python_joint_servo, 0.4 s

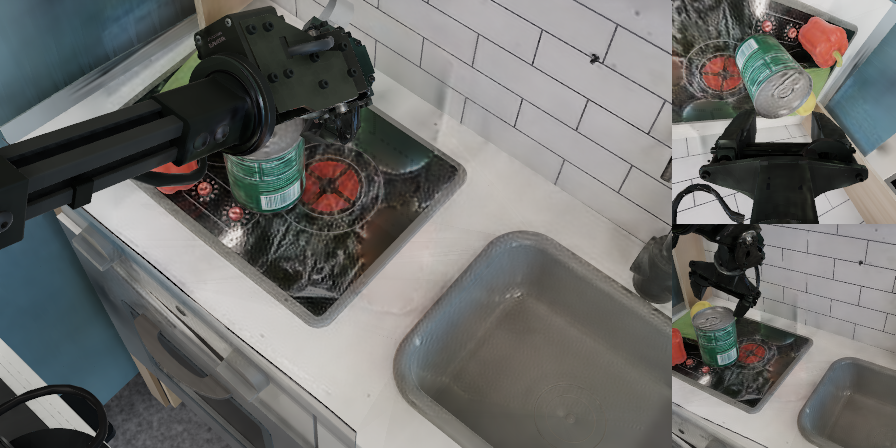R joints 0 -4 31 41 53 -40, 298 70 118, 30 52 -80, -33 84 43, 51. Camera 23 -205 578, 41 33 -85, 63 -78 0
arm.servo_j([-0.005, -0.070, 0.542, 0.718, 0.925, -0.702])
arm.gripper.move(0.051)

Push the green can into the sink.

arm.servo_j([-0.036, -0.081, 0.569, 0.737, 0.915, -0.733])
